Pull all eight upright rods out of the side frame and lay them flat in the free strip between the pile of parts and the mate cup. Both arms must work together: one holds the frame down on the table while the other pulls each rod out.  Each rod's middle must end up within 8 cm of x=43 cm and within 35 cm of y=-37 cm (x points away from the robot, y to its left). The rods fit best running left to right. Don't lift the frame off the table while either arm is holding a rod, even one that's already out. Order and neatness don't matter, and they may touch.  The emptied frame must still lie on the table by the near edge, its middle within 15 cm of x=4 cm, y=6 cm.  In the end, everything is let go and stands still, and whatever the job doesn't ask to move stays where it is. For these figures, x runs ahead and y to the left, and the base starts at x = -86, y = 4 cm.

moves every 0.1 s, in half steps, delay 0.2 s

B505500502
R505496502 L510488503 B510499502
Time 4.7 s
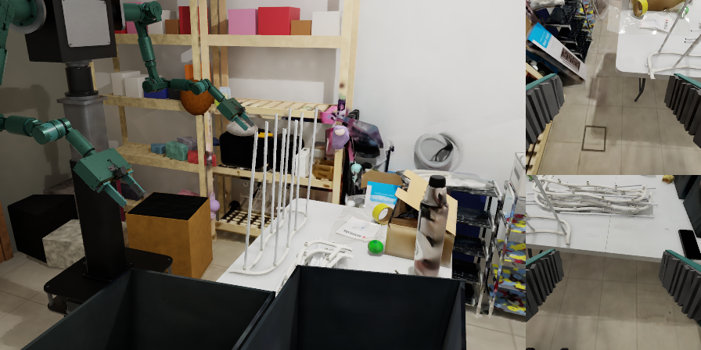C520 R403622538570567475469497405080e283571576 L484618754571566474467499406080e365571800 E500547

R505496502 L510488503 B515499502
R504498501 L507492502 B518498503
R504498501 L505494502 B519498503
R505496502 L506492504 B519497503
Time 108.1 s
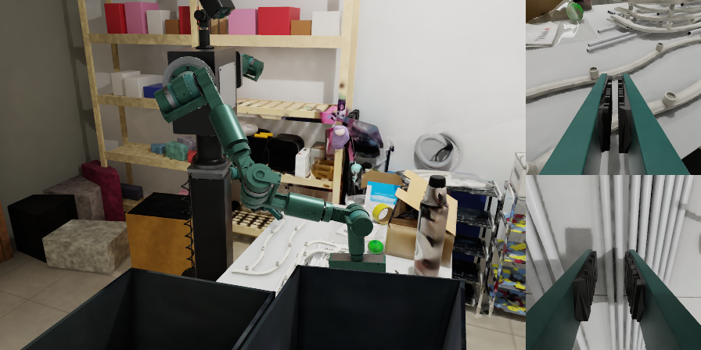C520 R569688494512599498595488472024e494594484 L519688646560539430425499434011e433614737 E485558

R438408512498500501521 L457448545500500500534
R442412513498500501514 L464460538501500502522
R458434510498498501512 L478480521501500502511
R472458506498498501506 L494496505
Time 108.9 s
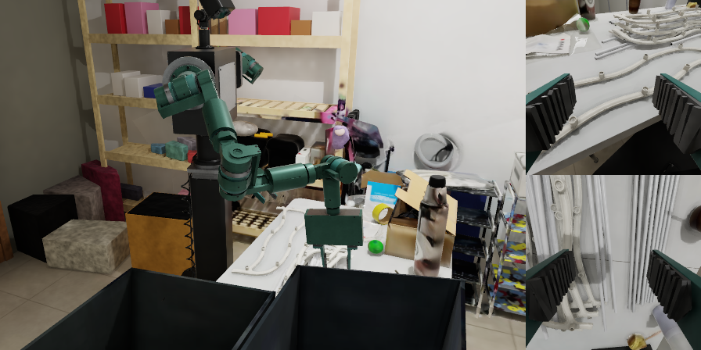C520 R552659499512599497596488473060e484582466 L509674658560540431425499434060e419603748 E485558

hold
hold
hold
hold
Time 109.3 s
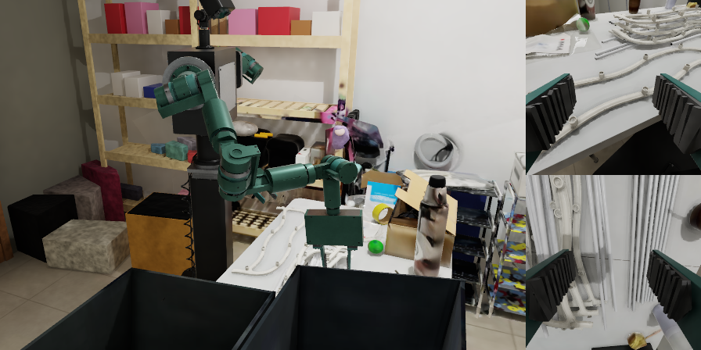C520 R552659499512599497595488473060e484582466 L509674658560540431425499434060e419603748 E485558

hold
hold
hold
hold
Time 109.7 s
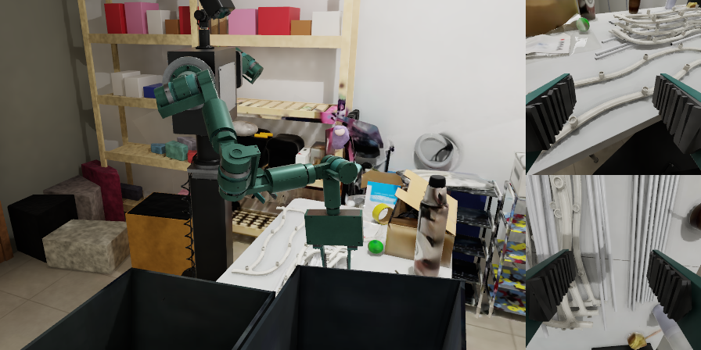C520 R552659499512599497596488473060e484582466 L509674658560540431425499434060e419603748 E485558

hold
hold
hold
hold
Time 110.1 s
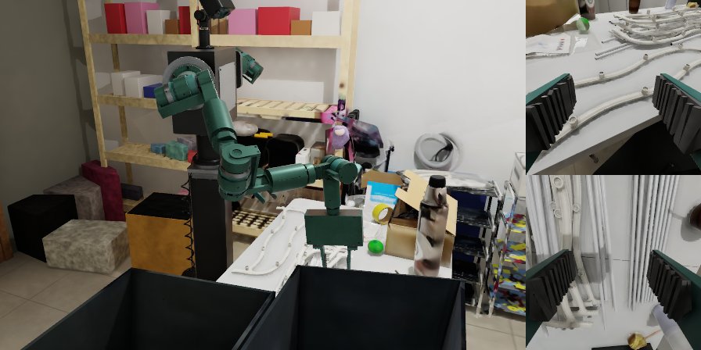C520 R552659499512599497596488473060e484582466 L509674658560540431425499434060e419603748 E485558

done
